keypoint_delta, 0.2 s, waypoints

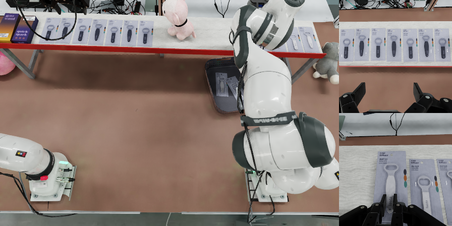R 375 736 705, 2 90 44, 100 -1 -2, 17. L -333 556 626, 1 97 24, 100 0 -2, 88. Camera 1075, 2 92 40, 100 -2 0

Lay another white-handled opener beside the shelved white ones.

R501502499517500501483501501 L500500500505500500496500500
